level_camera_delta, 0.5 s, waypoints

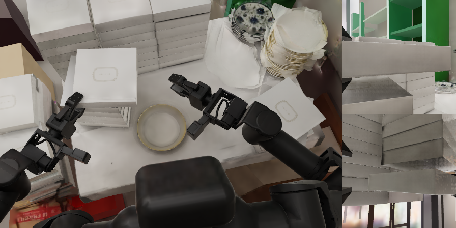R 12 830 436, -81 15 57, -13 -99 7, 40. L -282 825 371, 47 1 88, 0 100 -1, 43. Camera 1103, 0 93 37, 100 0 0

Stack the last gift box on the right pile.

R638492454508515511533 L650490520501502499479
